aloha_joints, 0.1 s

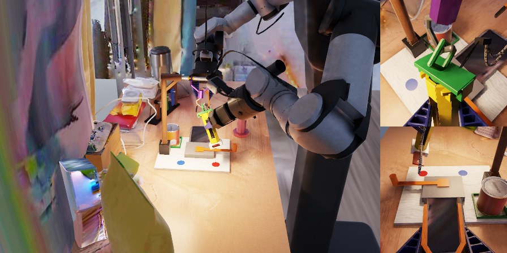R joints -42 -62 61 -64 26 -67 -30, 347 -170 128, 0 93 -38, 100 0 0, 41. L joints -25 60 -58 -138 8 52 42, 317 55 144, 56 -51 -65, -66 -75 2, 28. Camera 296 1116 759, 7 -86 -51, -100 -7 0
[-0.441, 1.041, -1.013, -2.401, 0.135, 0.903, 0.728, 0.27, -0.732, -1.075, 1.073, -1.117, 0.447, -1.176, -0.530, 0.39]

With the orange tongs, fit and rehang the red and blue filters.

[-0.437, 1.048, -1.011, -2.404, 0.136, 0.898, 0.727, 0.37, -0.731, -1.076, 1.073, -1.117, 0.446, -1.176, -0.530, 0.37]
